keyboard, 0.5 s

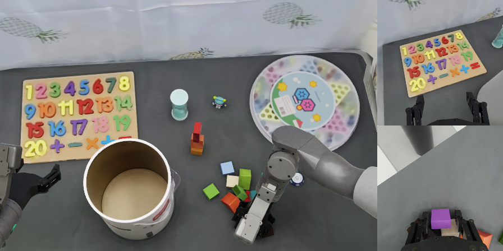R 141 1125 195, -23 88 -41, -88 -1 47, 45. L -319 953 298, 13 61 78, 99 0 -17, 72. Camera 1149, 0 92 38, 100 0 0

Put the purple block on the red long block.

R> f1 s1 j1 x28
